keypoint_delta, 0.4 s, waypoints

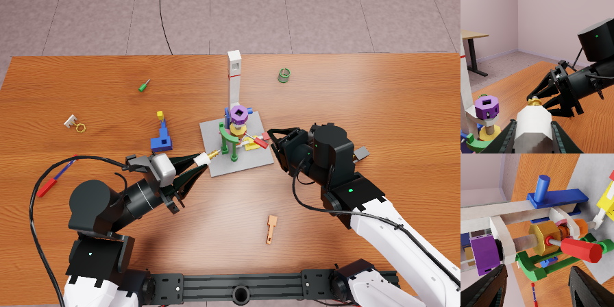R 111 601 281, -53 50 69, 30 87 -40, 43. L -58 481 174, 83 3 56, 56 -4 -83, 23. Camera 795, 1 93 38, 100 -1 0

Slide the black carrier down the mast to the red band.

R534529524615577511628545475 L501500498490498514517495475
